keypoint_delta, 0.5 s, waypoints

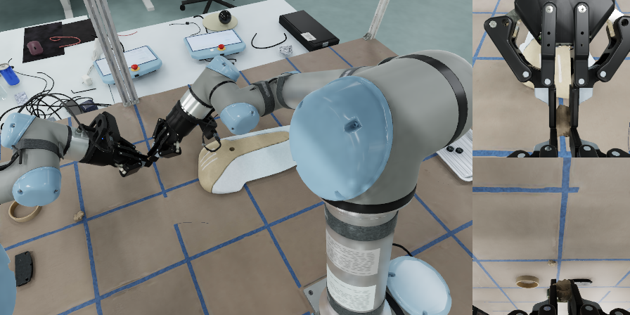R -225 656 520, -64 71 -29, 41 0 -91, 17. L -246 669 510, 64 71 29, 42 0 -91, 16. Camera 828, 0 79 62, 100 0 0

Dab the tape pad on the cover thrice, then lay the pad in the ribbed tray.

R507494503510502486496502516 L491492496508501478488501520
